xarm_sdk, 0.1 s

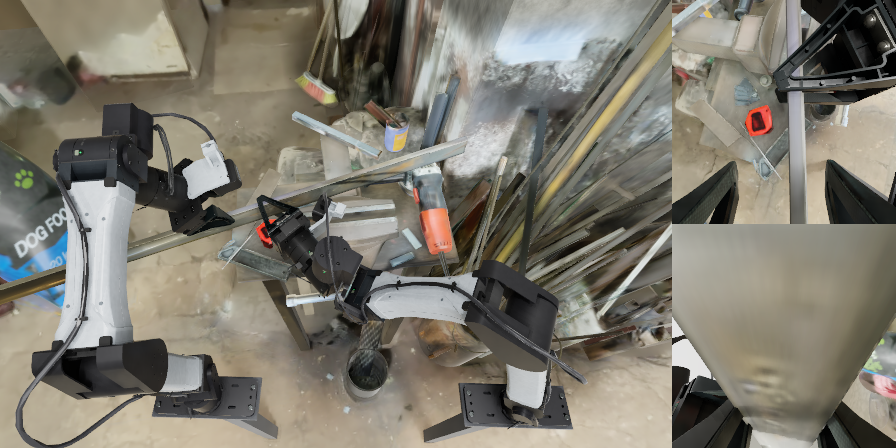R 284 181 277, 73 67 14, 16 3 -99, 41. L 263 249 311, 31 -51 -80, -92 -37 -13, 56. Camera -120 39 892, 52 2 -86, 3 -100 -1
right.set_servo_cartesian([284.4, 180.9, 277.0, -82.1, -5.1, -47.8])
right.set_gripper_position(352)
left.set_servo_cartesian([263.3, 249.3, 310.6, -171.2, -35.6, -73.3])
left.set_gripper_position(485)

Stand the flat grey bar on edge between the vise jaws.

right.set_servo_cartesian([284.4, 180.8, 280.9, -81.2, -4.6, -47.6])
right.set_gripper_position(0)
left.set_servo_cartesian([262.2, 237.7, 297.4, -176.7, -37.3, -70.0])
left.set_gripper_position(483)
